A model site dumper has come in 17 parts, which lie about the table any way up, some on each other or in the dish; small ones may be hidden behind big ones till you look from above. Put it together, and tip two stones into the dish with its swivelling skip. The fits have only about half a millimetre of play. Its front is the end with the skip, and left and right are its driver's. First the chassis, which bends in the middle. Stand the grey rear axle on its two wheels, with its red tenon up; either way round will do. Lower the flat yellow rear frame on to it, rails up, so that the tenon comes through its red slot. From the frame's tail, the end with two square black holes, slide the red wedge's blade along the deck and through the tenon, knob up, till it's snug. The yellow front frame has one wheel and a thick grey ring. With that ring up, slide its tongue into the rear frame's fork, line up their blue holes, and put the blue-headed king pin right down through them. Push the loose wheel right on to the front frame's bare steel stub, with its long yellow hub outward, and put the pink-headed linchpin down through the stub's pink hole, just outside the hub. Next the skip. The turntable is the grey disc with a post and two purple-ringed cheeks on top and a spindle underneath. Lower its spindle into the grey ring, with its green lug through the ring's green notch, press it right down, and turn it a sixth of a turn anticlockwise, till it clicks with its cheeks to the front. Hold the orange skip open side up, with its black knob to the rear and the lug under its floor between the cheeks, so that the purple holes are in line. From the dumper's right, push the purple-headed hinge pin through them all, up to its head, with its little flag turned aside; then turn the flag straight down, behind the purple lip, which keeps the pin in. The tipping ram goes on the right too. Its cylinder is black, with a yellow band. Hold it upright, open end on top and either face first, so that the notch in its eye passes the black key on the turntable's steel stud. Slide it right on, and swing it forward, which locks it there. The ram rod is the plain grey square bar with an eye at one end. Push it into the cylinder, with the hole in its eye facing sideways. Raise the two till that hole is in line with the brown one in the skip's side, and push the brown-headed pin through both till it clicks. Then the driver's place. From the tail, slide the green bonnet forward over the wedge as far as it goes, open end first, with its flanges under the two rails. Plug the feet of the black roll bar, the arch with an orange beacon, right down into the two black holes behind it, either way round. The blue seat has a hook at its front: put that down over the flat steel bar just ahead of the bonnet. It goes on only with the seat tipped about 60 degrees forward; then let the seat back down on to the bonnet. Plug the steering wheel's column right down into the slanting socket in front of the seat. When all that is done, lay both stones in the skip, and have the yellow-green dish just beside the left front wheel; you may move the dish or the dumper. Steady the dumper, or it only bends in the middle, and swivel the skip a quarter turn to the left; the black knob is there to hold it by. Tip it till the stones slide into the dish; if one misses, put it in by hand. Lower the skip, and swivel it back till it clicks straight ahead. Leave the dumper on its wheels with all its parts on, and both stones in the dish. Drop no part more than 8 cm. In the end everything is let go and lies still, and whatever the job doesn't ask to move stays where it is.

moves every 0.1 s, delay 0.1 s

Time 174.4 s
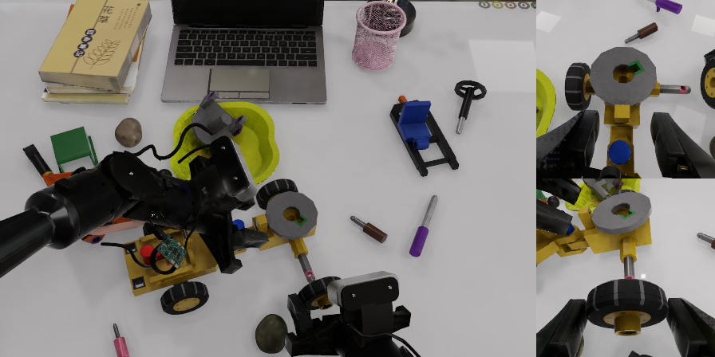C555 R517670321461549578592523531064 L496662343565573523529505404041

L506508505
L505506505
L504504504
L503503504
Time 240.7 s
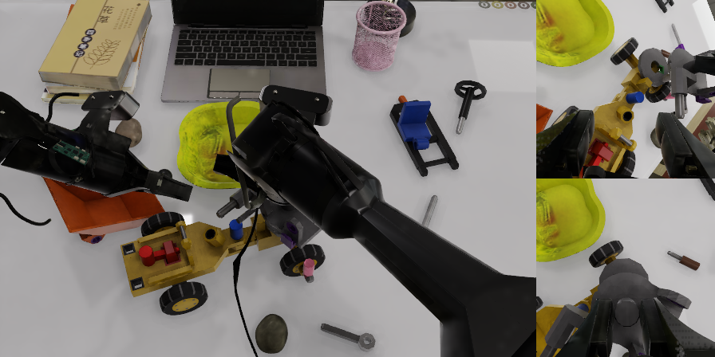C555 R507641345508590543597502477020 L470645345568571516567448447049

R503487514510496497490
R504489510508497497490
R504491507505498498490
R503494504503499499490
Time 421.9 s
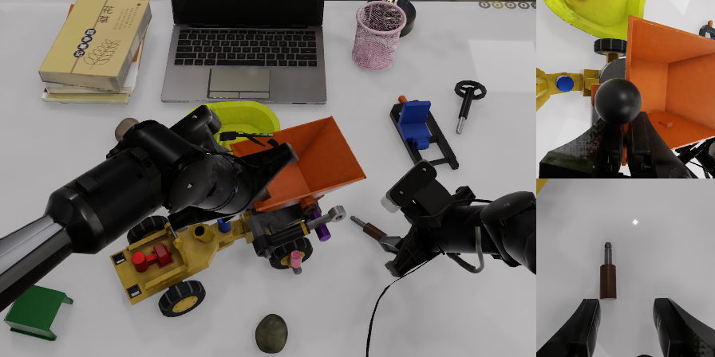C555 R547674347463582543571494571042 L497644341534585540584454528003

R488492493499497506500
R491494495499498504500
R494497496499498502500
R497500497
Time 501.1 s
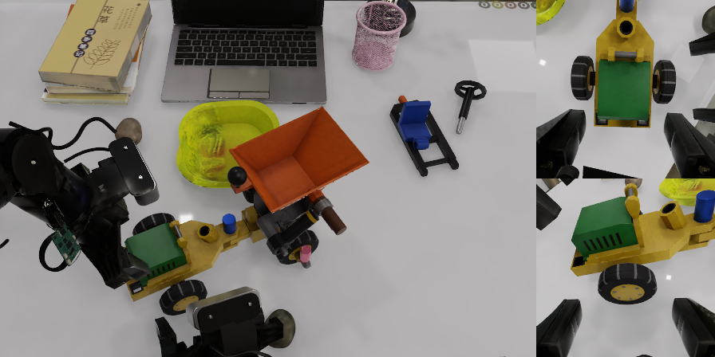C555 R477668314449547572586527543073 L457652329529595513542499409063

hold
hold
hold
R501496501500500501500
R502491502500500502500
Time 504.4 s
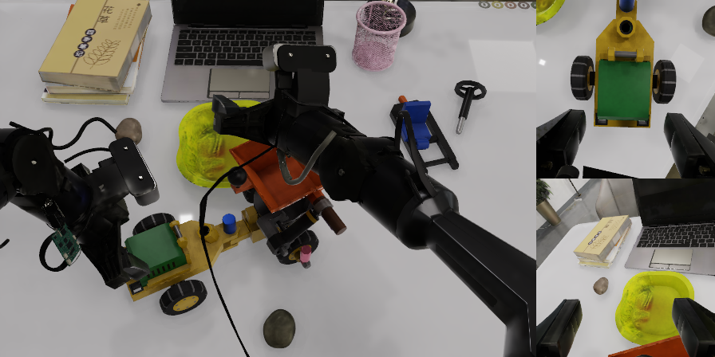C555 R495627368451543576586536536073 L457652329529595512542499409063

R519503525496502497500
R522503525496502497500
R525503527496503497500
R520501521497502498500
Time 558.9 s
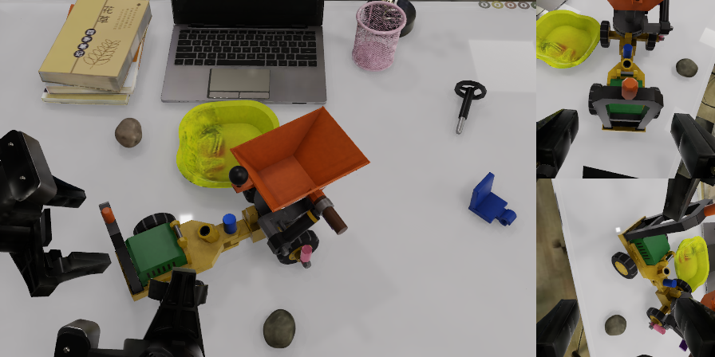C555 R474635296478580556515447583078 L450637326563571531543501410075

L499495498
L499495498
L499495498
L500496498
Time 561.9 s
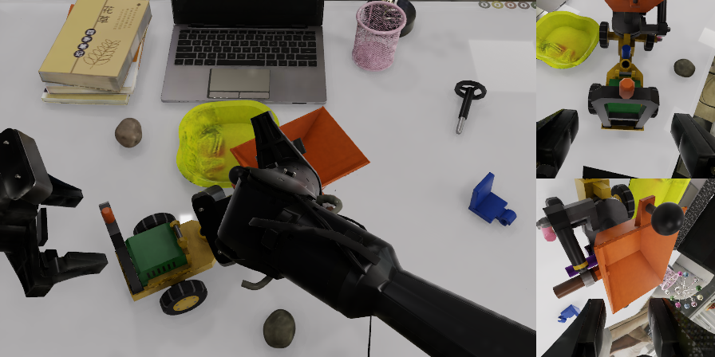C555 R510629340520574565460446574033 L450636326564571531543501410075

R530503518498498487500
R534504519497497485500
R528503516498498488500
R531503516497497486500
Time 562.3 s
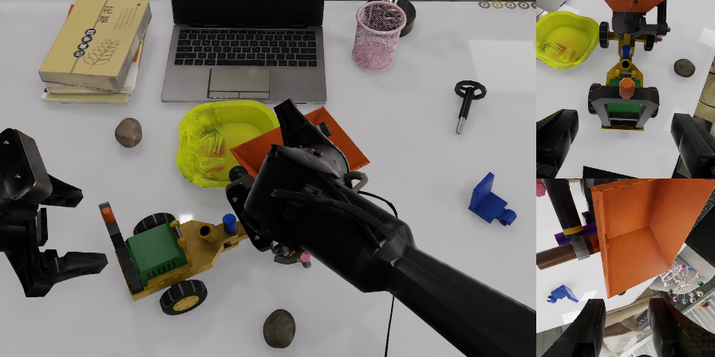C555 R520630346528572564451454574033 L450636326564571531543501410075

R535503517496497485500
R530503514496497487500
R534503513495498486500
R538503513494498485500
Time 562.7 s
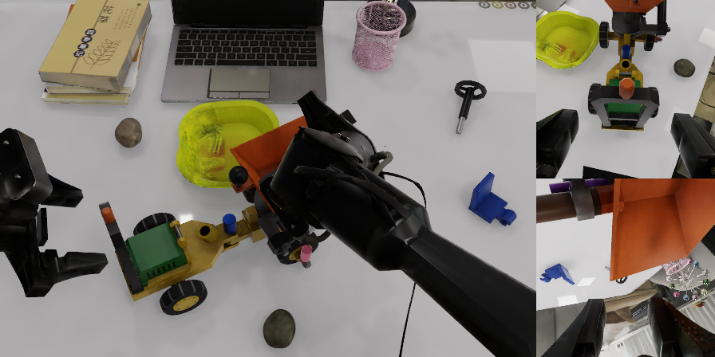C555 R529631350535570562444463574033 L450636326564571531543501410075

R537502512494498486500
R540502512493498485500
R542503511492497484500
R540503510493497484500
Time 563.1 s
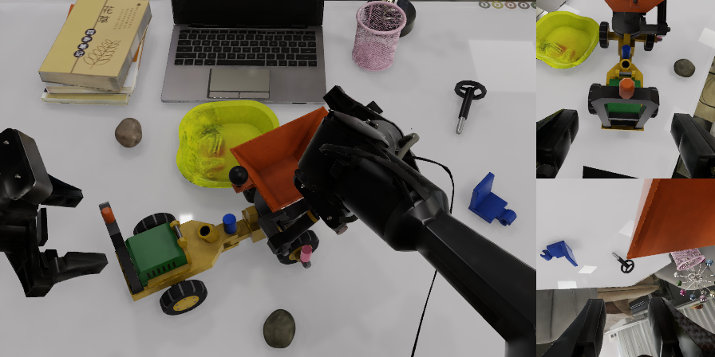C555 R539631354543569559438475574033 L450636326564571531543501410075

R543503509492497484500
R545502508491498483500
R539502506491498486500
R541501504490498486500
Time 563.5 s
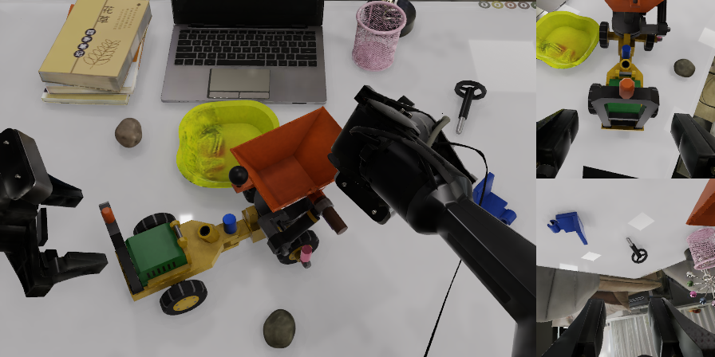C555 R552632357551566555433490574033 L450636326564571531543501410075

R544501503489498485500
R540501502490498486500
R541507502490498486500
R542513502489499485500
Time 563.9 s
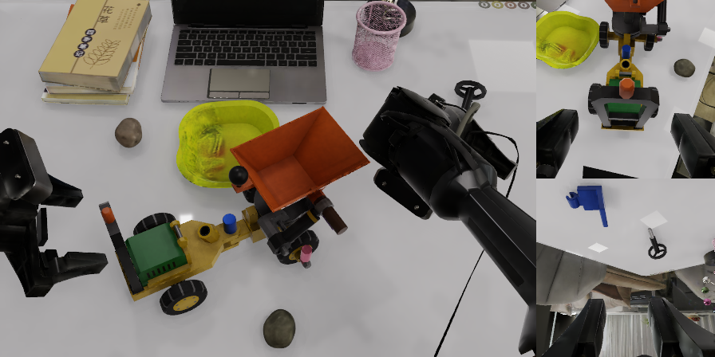C555 R563633359557565550431505572033 L450636326564571531543501410075

R535512501491499488500
R526522501493500490500
R519530502496500492500
R516534502497501493500
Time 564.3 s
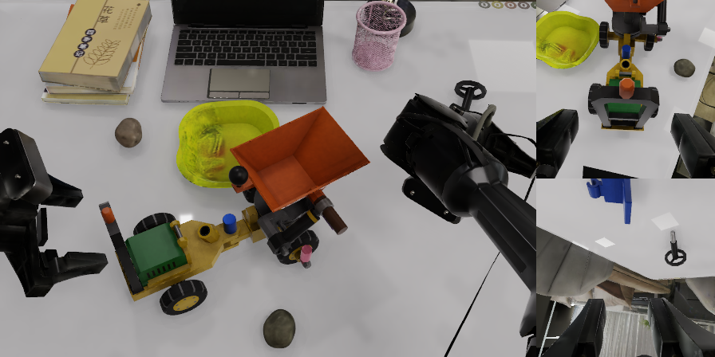C555 R572639360563563547431517570033 L450636326564571531543501410075

R513538501498502495500
R510538499499502496500
R509537498499502497500
R509527497499502497500
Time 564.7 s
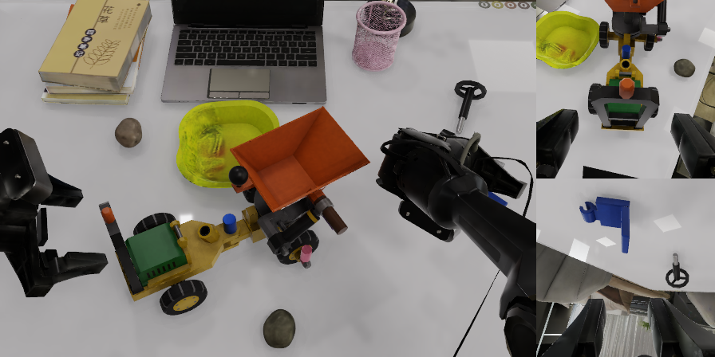C555 R573653361564562546431520569033 L450636326564571531543501410075

R509521496499502497500
R509517494499502497500
R510515493499503497500
R510513493499503497500
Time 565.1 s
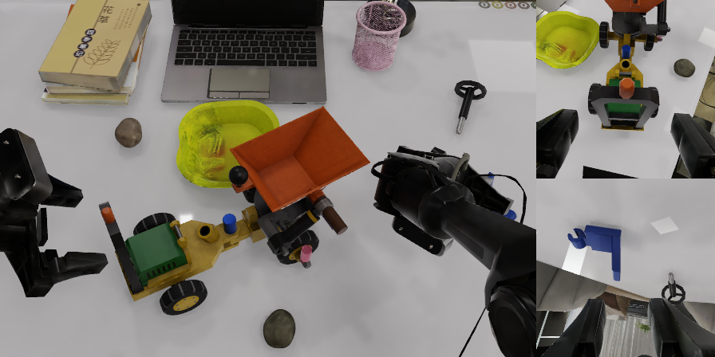C555 R572662361562562547430519568033 L450636326564571531543501410075

R510509493499503497500
R511507493498503496500
R511503493498503496500
R511503493498503496500
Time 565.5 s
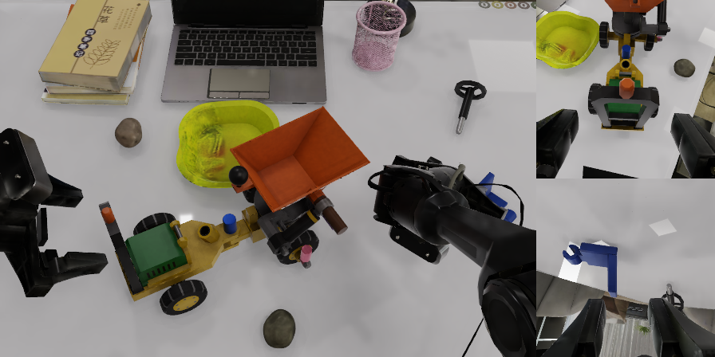C555 R572666361561563547429518568033 L450636326564571531543501410075

R511503493499504496500
R511504492499504496500
R512503492499504496500
R511500493498503496500
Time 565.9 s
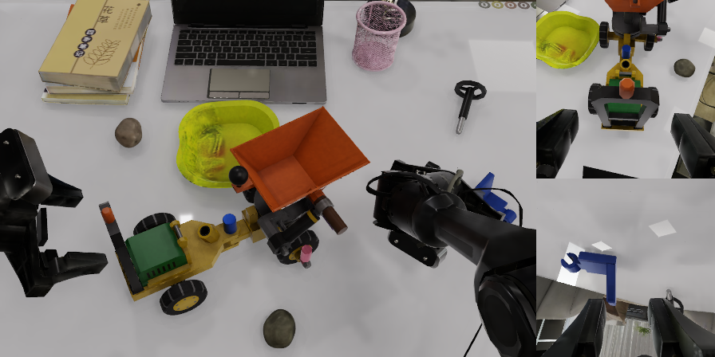C555 R572669360561563547429518568033 L450636326564571531543501410075

R511497494498503496500
R512496494498504495500
R512496493498504495500
R512495493499504495500
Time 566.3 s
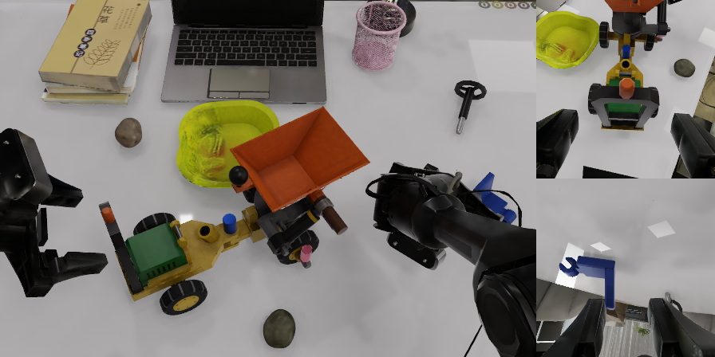C555 R572670360561564547429518567033 L450636326564571531543501410075

R511495494499503496500
R509496495499503497500
R506497497
R502497499
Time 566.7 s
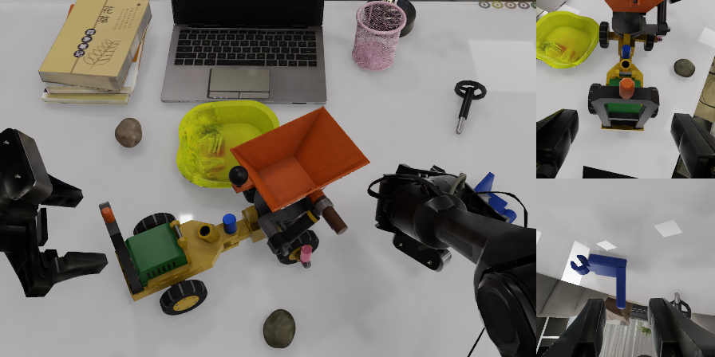C555 R574669359565562544431522569033 L450636326564571531543501410075

R500498500
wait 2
R503501503501501500500
R507502505502502500500
R513505510503504500500
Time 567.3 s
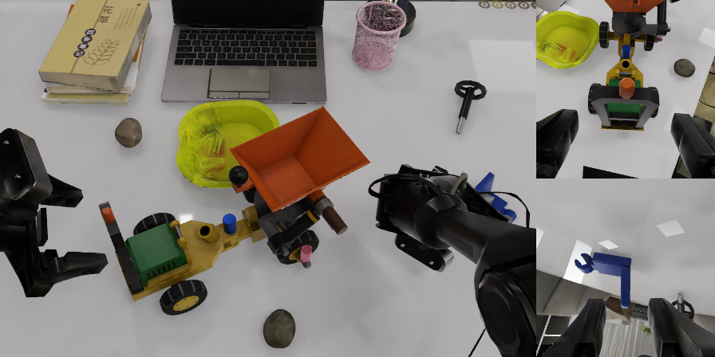C555 R575669359565562544432522570033 L450636326564571531543501410075

R517509514503505499500
R517511514502504499500
R515512512
R510508509
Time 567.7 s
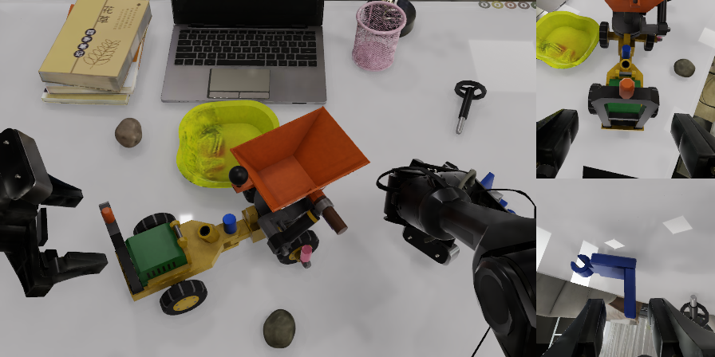C555 R580671362568560542436522574033 L450636326564571531543501410075

R505506508
R500503506
R499502505
R498501505502499501467
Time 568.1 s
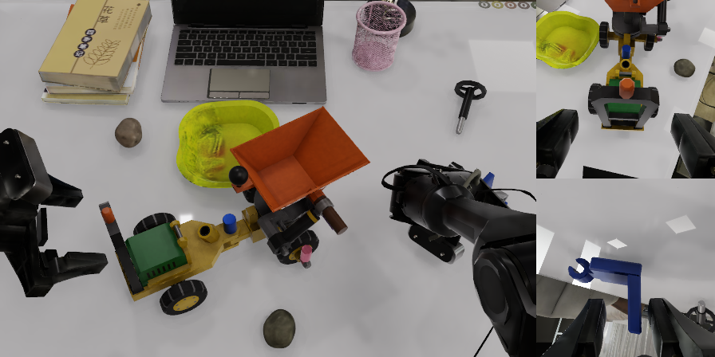C555 R583673363569560541437522574033 L450636326564571531543501410075

R498501504502499501467
R498501504501499501482
R499501503501499500492
R499501502500499500492
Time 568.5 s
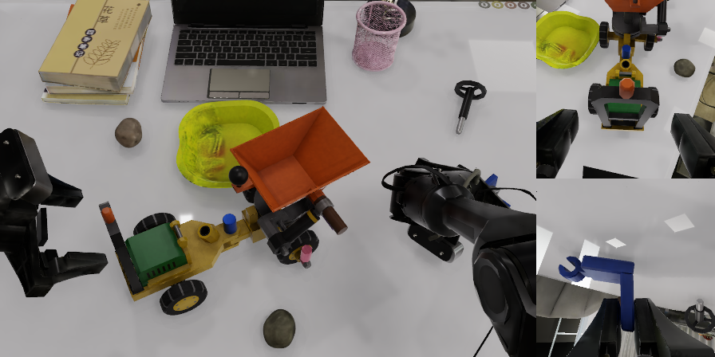C555 R582673363568560542436521574009 L450636326564571531543501410075

R499501501500499500492
hold
hold
R500492500
R500483500
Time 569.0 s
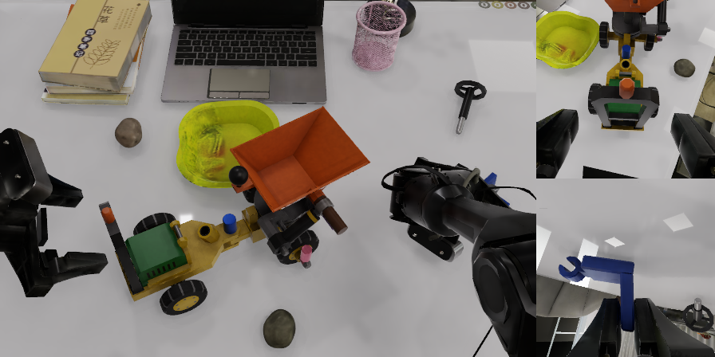C555 R582673364568560543436521574009 L450636326564571531543501410075

R500475499
R501469499
R502474499
R503482498
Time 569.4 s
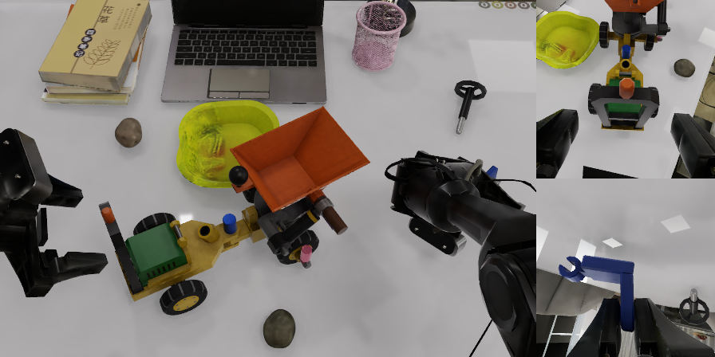C555 R582668364567561543434521572009 L450636326564571531543501410075

R503489497
R503491498
R503491498
R503491498
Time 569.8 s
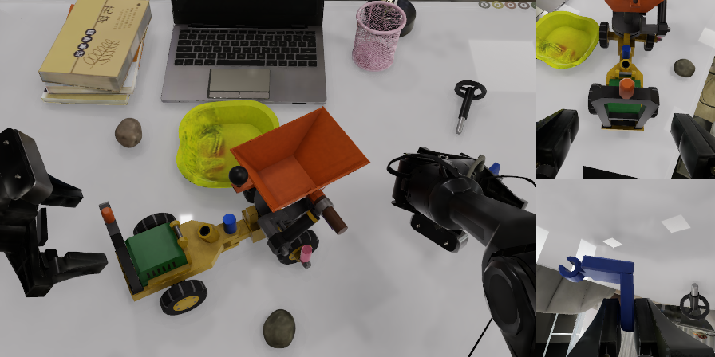C555 R582667364567561543434521572009 L450636326564571531543501410075

R502493498
R501495499
R500498500
hold
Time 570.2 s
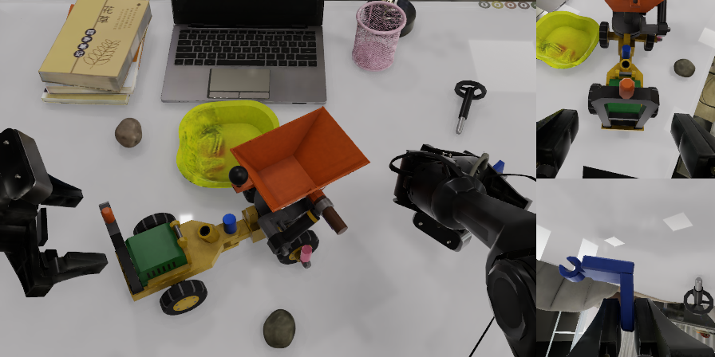C555 R582665364568560543435521573009 L450636326564571531543501410075

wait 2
R496493502501499501492 L496500498
R492486503501498502492 L492501495501499501500
R486475505501497504492 L491504492500497499500
R480467507502495505492 L492507488499497497500
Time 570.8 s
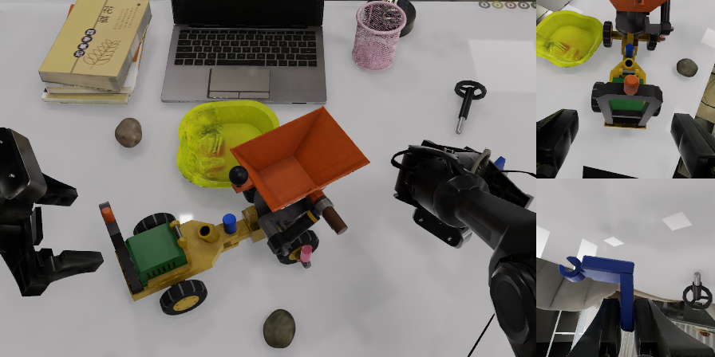C555 R582662364567560543435520573009 L448636326563571533545502411075

R479467507502494505492 L494509489498497496500
R476467506502493505492 L500510490497496492500
R474466506502492506492 L505512491496495489500
R474467506502491506492 L508513492496495489500
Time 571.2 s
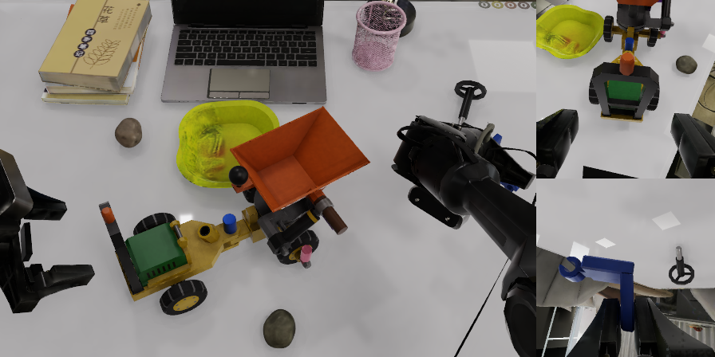C555 R577650366562563547431515571009 L446638322564569534548498412075

R472466507503490506492 L509514493495494488500
R470466507503488507492 L510515494494493486500
R474474507503490505492 L508512495495494488500
R471477511506489506492 L508513494494493488500
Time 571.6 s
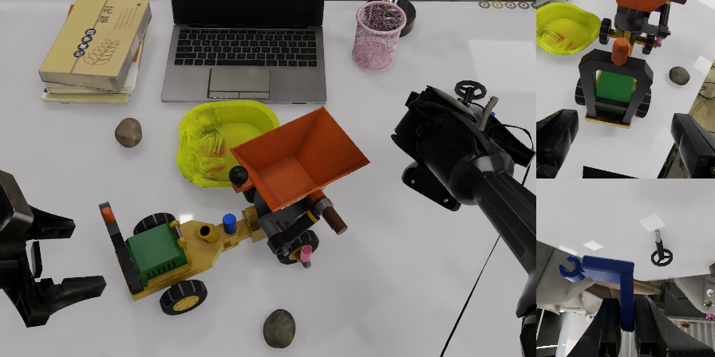C555 R570639366555565552426509567009 L448642320570562536554488417075

R467479514509488507492 L508516493493491487500
R460479519512485508492 L508520492491489485500
R454479522515483509492 L507521491490488484500
R449478524516482510492 L506520491490488485500
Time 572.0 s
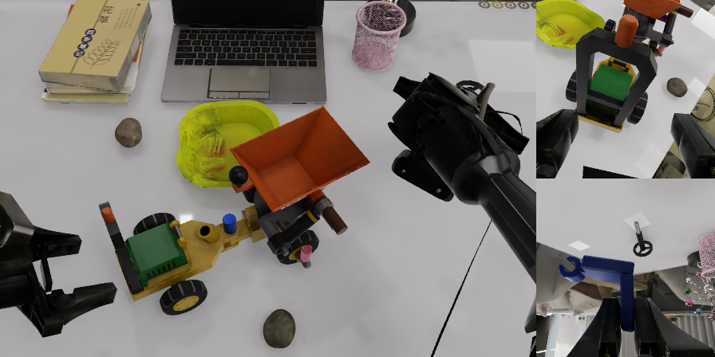C555 R564633367547565560421501561009 L450647319572556542561477424075

R446478523517482512492 L505520490490488486500
R456482519514485509492 L505515492492492489500
R455480517514485510492 L505511493494496491500
R452478515515484510492 L505508493495498492500
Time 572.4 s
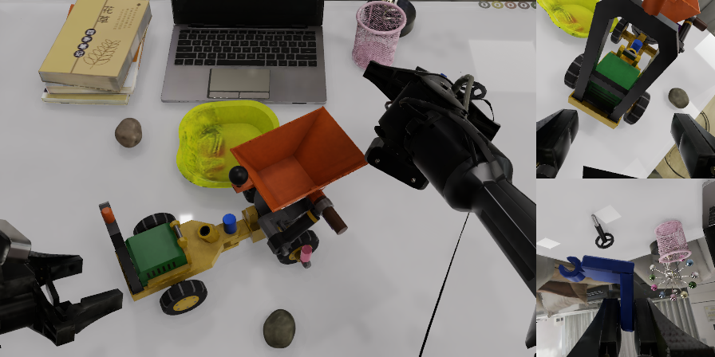C555 R552628371534561572415488551009 L450652317571551549569465436075

R454479514514484510492 L506507492495499493500
R450477512514483511492 L507505492496501494500
R446476510514481512492 L507503492497503495500
R449478508513482511492 L508502492498504495500
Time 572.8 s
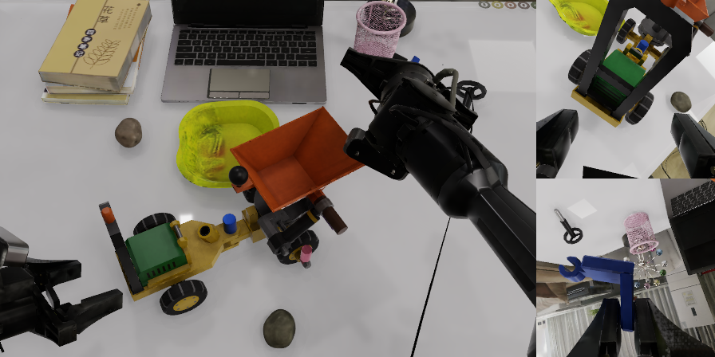C555 R543623374522555581412476540009 L449654317570551551571462440075

R447475505513482512492 L508502492497504495500
R444474502513481513492 L508502492497504495500
R446475501512482513492 L508500493498504496500
R445474499512480513492 L506499495499503497500
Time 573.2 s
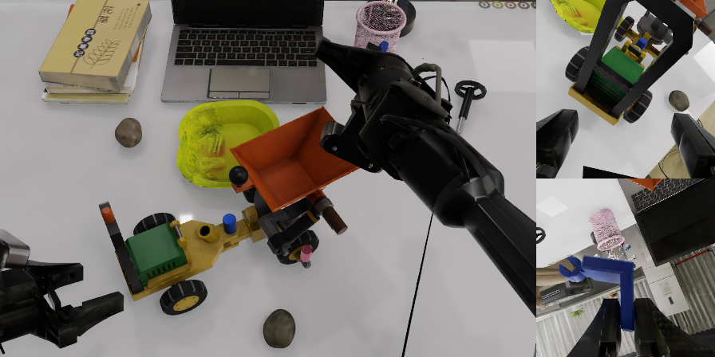C555 R532617374508548588410465527009 L450655317571550549570460440075

R443472496512480514492 L504499497
R445473494511480514492 L502500498
R444471491511480515492
R443470488511479515492
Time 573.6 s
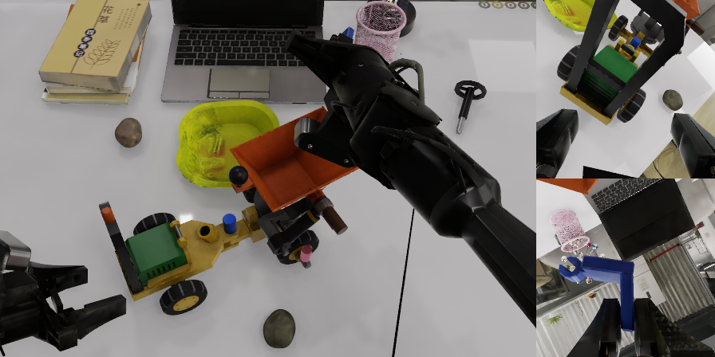C555 R521611373493540591411455512009 L451654316573549548568458439075

R445471487510480514492
R444471483509479515492
R444470480509478516492
R446470480508478516492
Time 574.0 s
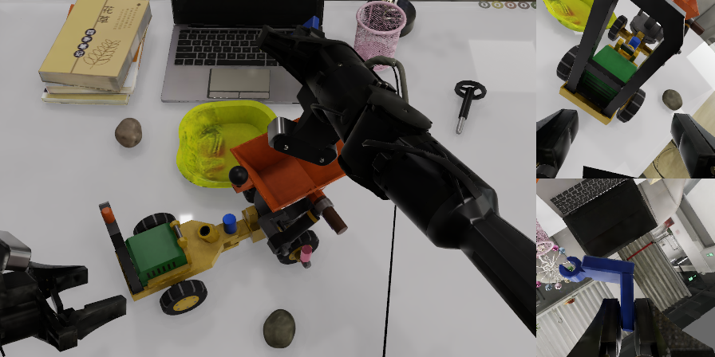C555 R510605370478532592415447498009 L451654316573549548567458439075

R446470476508478516492
R446469473507477516492
R448470472506478516492
R449470469506477516492
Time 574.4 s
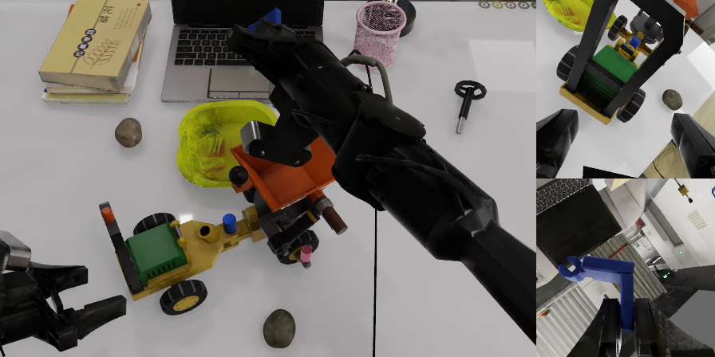C555 R499598365462523589422440482009 L451654316573549548567458439075

R449470465505476516492
R452471465505477516492
R452481463502476515492
R451490461499476514492
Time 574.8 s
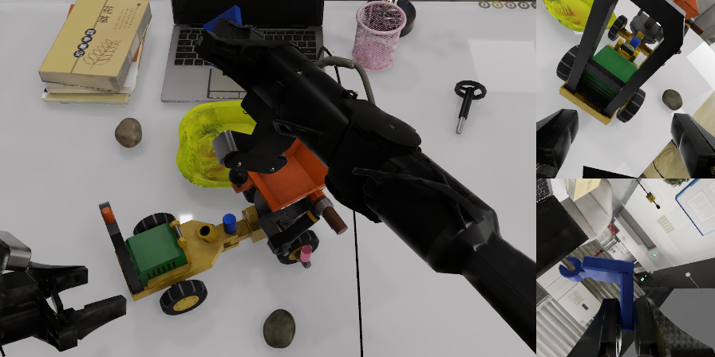C555 R489593358447516583431435468009 L451654316573549548567458439075

R455508463495478512492
R461520466493480509492
R467524470492483507492
R471526472491485507492
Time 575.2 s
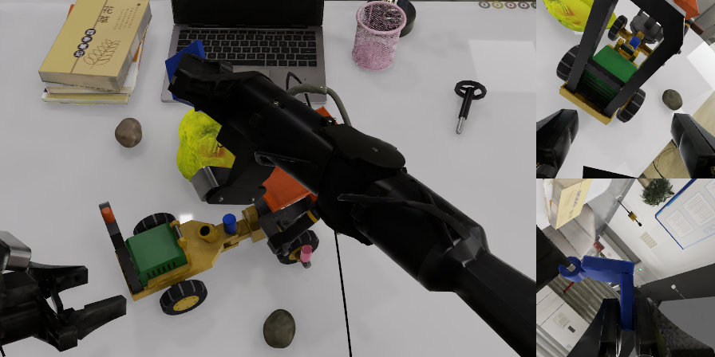C555 R481599351436518574437432462009 L451654316573549548567458439075

R472527472490485507492
R472530471490485507492
R475518476492487508492
R475520475491488508492
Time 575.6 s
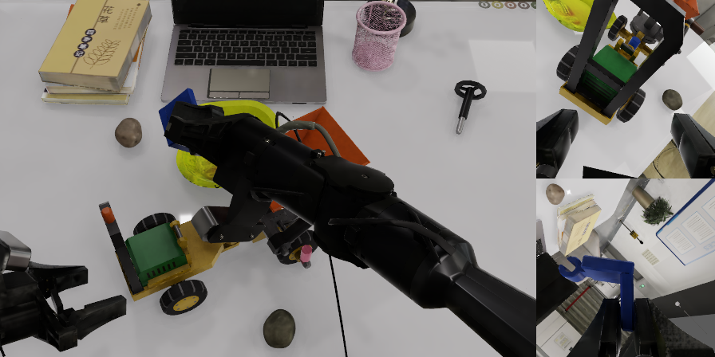C555 R478610345432526568437432463009 L451654316573549548567458439075

R476524474490488508492
R475530471488488507492
R476532472488488507492
R477529474488489508492
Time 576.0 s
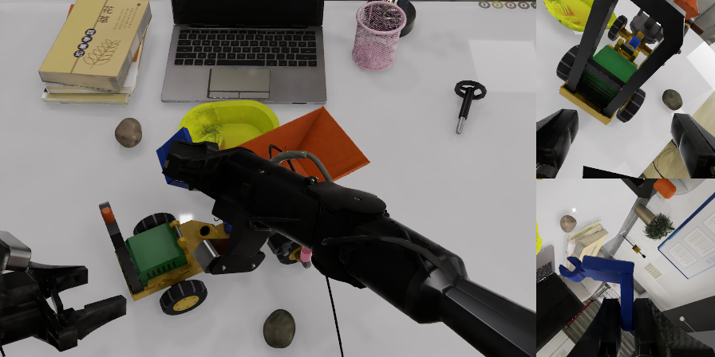C555 R477620340430533563436432465009 L451654316573549548567458439075

R478524476489489509492
R479515480491491510492
R480510486492492510492
R480508490493493511492
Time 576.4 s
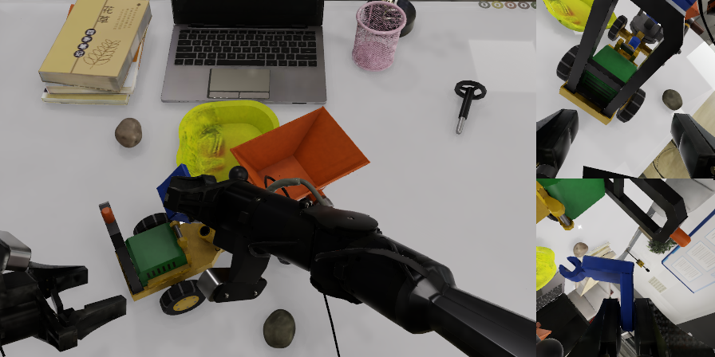C555 R476630336428540557436431467009 L451654316573549548567458439075

R481507491493493511492
R482505491493493511492
R483503493494494511492
R484499493494495511492
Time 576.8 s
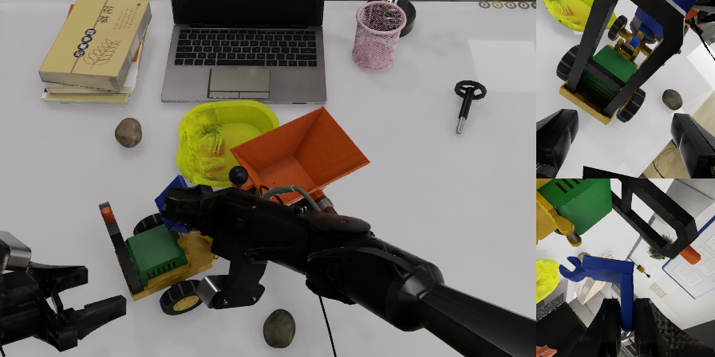C555 R474634336427542554436431467009 L451654316573549548567458439075

R485499495495495511492
R485498497495496512492
R485498499495496512492
R485495497496496512492
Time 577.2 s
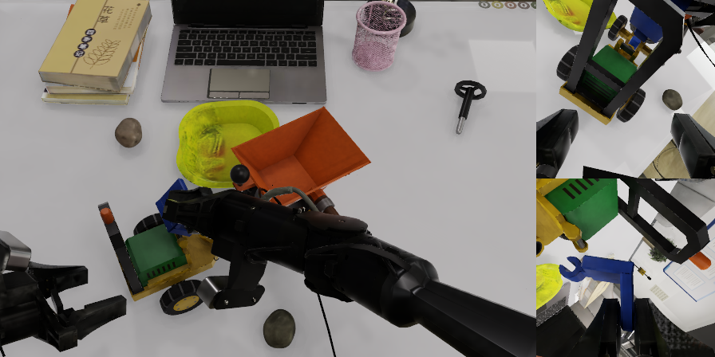C555 R474637336427543553435431467009 L451654316573549548567458439075

R485492496496496512492
R485489494496496513492
R485488494496496513492
R485488494496496513492
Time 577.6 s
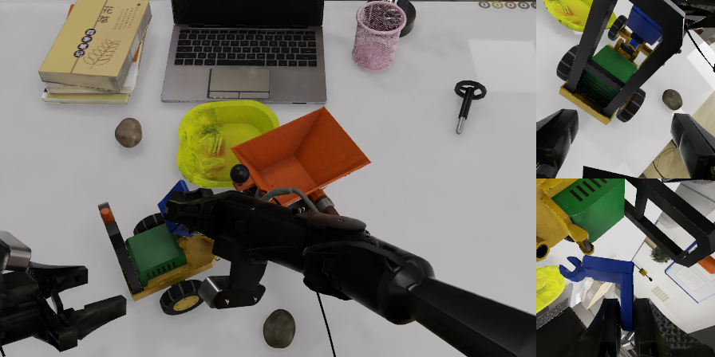C555 R474639337428544553435432467009 L451654316573549548567458439075

R485488494496496513492
R486488494497497512492
R488489495498497510492
R491490495499497507492
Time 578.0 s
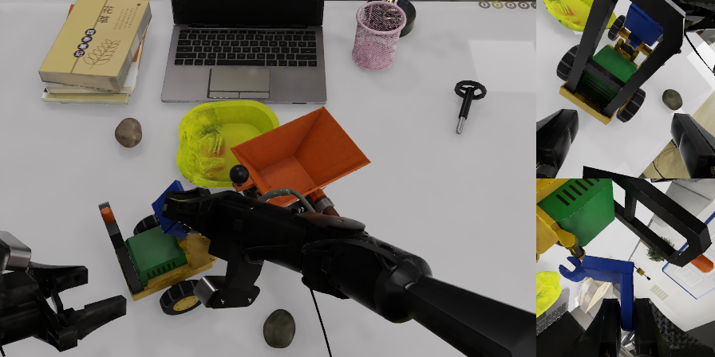C555 R473638337425541552439427470009 L451654316573549548567458439075

R493493495500497504492
R495495497501498502492
R497497498
R498499498
